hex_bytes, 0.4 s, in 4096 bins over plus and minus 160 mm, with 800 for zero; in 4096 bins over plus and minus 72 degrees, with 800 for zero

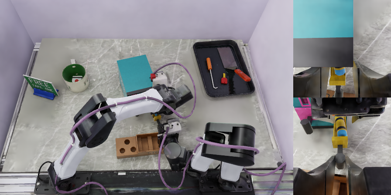R 84 907 389, -27 15 95, 96 0 28, 18. L 65 894 479, -16 76 63, 96 -3 29, 35. Camera 975, 2 87 50, 100 -3 0

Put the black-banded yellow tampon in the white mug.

800800800800800800FFF8027F87FE8008018009F2
